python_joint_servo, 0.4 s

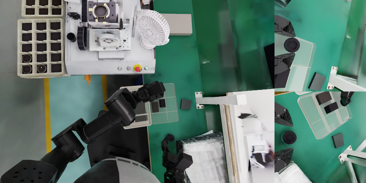R joints 63 -29 8 -148 -34 29 -38, 179 -217 53, 61 -5 -79, -9 -100 0, 54. L joints -8 7 -35 -109 -8 60 -22, 430 -75 41, 46 -56 -69, -77 -64 0, 39. Camera 279 79 884, 11 -4 -99, 31 -95 7
right.servo_j([1.095, -0.514, 0.139, -2.576, -0.590, 0.503, -0.659])
right.gripper.move(0.054)
left.servo_j([-0.135, 0.123, -0.611, -1.895, -0.138, 1.040, -0.391])
left.gripper.move(0.039)

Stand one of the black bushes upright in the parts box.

left.servo_j([-0.143, 0.137, -0.623, -1.884, -0.118, 1.055, -0.375])
left.gripper.move(0.047)
